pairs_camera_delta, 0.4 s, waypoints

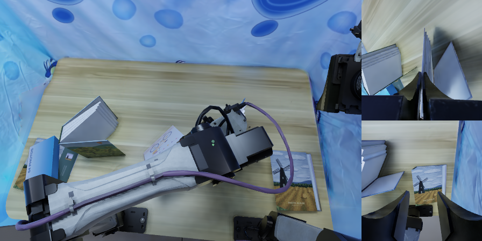R 314 -33 446, 9 -11 99, 99 8 -8, 42. L 12 47 553, -11 -30 95, 65 70 30, 2. Camera 723, -4 -37 -93

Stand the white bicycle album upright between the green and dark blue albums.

R: position x=+0 y=+0 z=+0 grip=+1 | L: position x=-38 y=-7 z=-41 rotation rx=+6.0 ry=+11.2 rz=-1.4 grip=-2
